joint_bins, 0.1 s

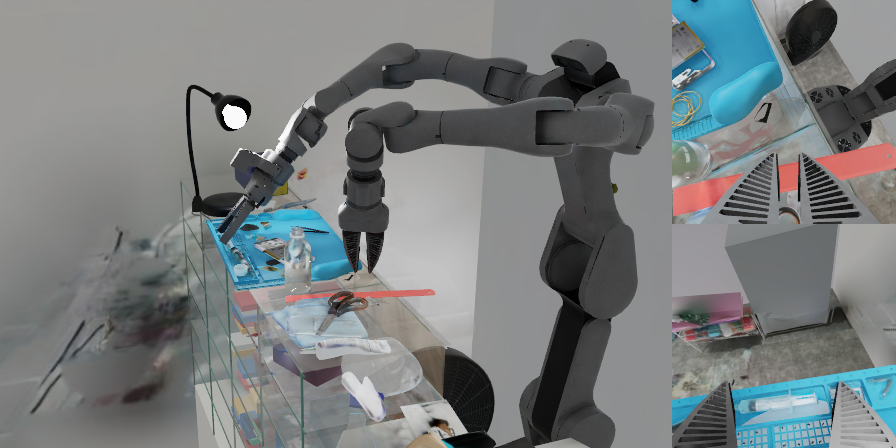R joints 35 -56 -122 -85 134 -20 -31, 749 -332 24, 66 0 -75, -18 -97 -16, 111. L joints -32 33 105 -79 -31 14 -78, 536 45 58, -12 -28 -95, -89 45 -2, 22. Camera 1191 1560 768, -34 -87 -35, -93 36 0

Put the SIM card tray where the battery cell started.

129 128 128 128 128 127 128 237 122 125 142 134 124 114 128 49
